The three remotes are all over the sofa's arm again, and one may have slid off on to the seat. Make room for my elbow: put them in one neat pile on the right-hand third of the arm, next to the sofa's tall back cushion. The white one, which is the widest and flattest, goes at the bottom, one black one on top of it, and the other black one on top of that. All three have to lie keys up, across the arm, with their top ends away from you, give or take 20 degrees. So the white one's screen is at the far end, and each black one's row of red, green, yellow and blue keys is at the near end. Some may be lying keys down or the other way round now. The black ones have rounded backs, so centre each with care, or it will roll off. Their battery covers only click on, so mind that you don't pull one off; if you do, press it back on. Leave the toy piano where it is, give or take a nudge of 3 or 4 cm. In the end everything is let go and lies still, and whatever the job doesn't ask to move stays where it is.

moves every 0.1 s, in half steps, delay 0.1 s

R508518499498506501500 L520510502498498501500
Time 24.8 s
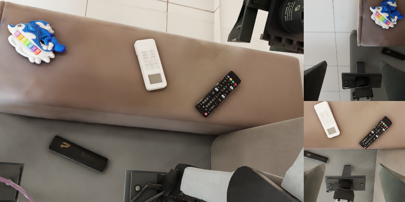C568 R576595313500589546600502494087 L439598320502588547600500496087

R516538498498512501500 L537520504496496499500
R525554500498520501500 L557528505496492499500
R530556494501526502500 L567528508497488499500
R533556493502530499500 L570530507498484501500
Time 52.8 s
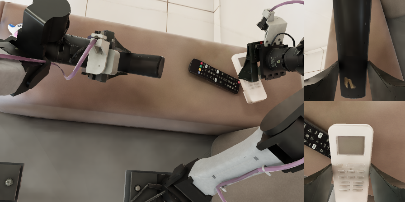C568 R618656325485592536596505528059 L528639314599515498492540409045

R587512499499538496490 L529462551506512475490
R561506500499528496490 L518474534501510485490
R556506502499526496490 L515478531500508489490
R552504503499524496490 L515476531506508487490
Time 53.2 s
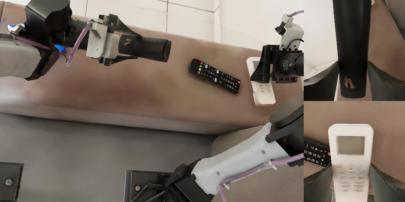C568 R630659325491592537599505511059 L533634322600501492493547412045

R554506504501524496490 L518472538508506487490
R544506499498522494490 L512484528502504493490
R534508499498516494490 L509486525501502496490
R526510502498512494490 L508484523504502494490
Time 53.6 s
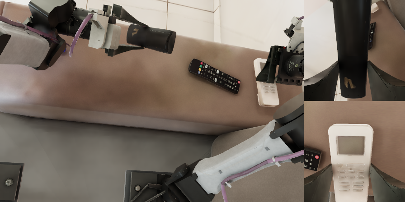C568 R636660325494592538600505503059 L535631326599495489493553415045

R523510500500510494490 L507484525506502494490
R523510498498510494490 L506488523503500497490
R520510497498510494490 L505488521503500497490
R518514498497510497490 L505486521
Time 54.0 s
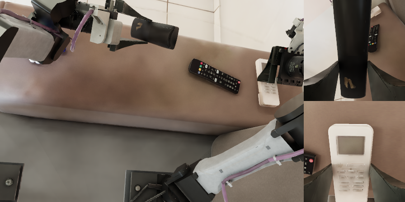C568 R638662326496592539600504500059 L537629329599493487493556418045

R518514498499510496490 L506488523503500497490
R516512498499508496490 L503490520503498497490
R514506497498506494490 L502492516
R509504497497506497490 L500494511
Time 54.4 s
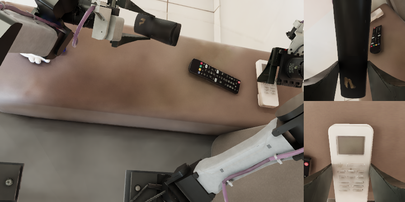C568 R639664326497592539600504498059 L538628331599492485493559419045

R509504497497506497490 L500492511
R509502497497506497490 L500492511
R509500497498504494490 L500492511
R510498499498504494490 L499496509
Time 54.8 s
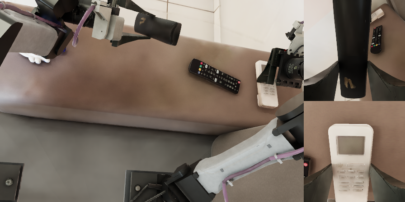C568 R639664325497592538600504497059 L538628331599492485493559420045

R506498498 L498498507
L500500506
L499498504
L499500504
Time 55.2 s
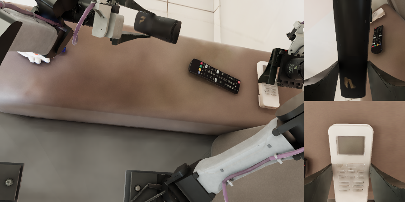C568 R640665325499593537600503495059 L538627332599492486493559419045

hold
hold
hold
hold
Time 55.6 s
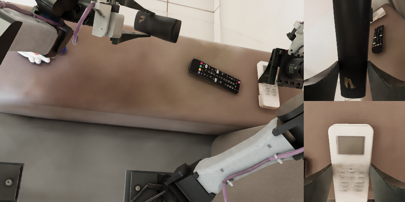C568 R641665325500593537600502495059 L538627332599492486494559419045

hold
hold
R500508500
R500514500501500502490
R499520496
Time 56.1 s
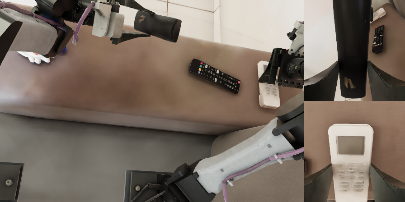C568 R641664326501592538600501495059 L538627332599492487494559419045

R495526493498500505490
R493532492496500508490
R492538490496498508490
R492542490496498508490
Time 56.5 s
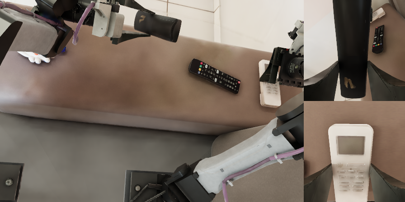C568 R642665326502592539600500495059 L538627332599492487494559419045

R490538489496500508490
R490532489494500508490
R488528489496500508490
R490526491496500508490
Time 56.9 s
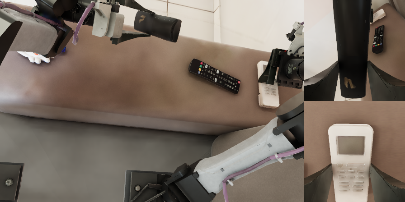C568 R642666326502592539600500495059 L538627332599492487494559419045

R490524491496498508490
R490524491496498508490
R491520493496500508490
R492514494
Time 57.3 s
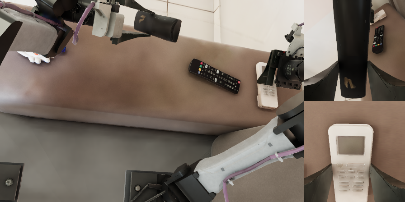C568 R642668326501592538600502494059 L538627332599492487494559419045

R492506496
R495502498
R496500499
hold
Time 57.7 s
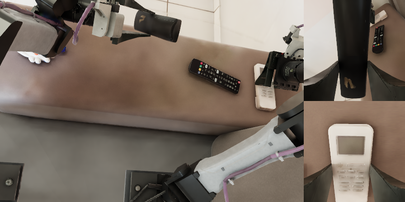C568 R641669325499593537600504494059 L538627332599492487494559419045

hold
hold
hold
R500496500499498498527
R500494500499498498527
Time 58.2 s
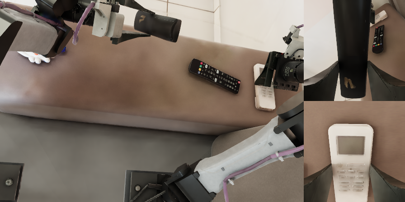C568 R641669325498593537600504495061 L538627332599492487494559419045

R501494502501500497525
R503494501
R503494501
R503492503
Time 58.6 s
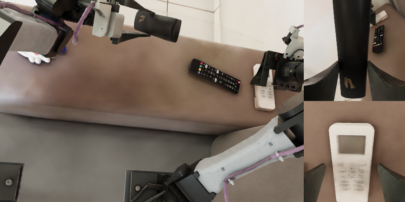C568 R640670325498593537600505495086 L538627332599492487494559419045

R503492503
R503492503
R503472503
R503452503
R504424505
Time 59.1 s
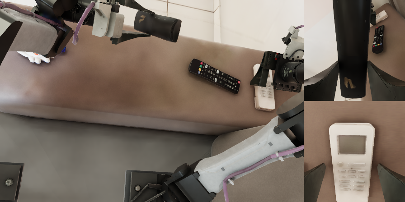C568 R639670323496594535600507494086 L538627332599492487494559419045

R515392514506500492500
R514374523511500494500
R504372522512502498500
R474398522513506512491
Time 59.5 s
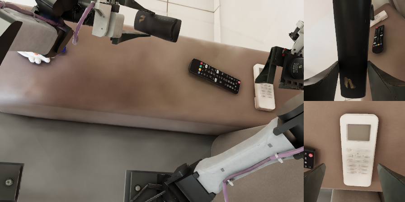C568 R638659323493594533599509494086 L538627332599492487494559419045

R448418522511510526491
R432434524510512535494
R425440528509514539500
R418446531508516542500
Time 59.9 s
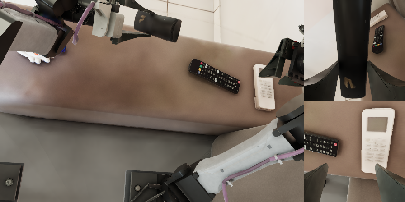C568 R630650322480592533596525489078 L538627332599492487494559419045

R412450533505516545500
R411452531501516546500
R412454533501516546500
R413460530498518547500
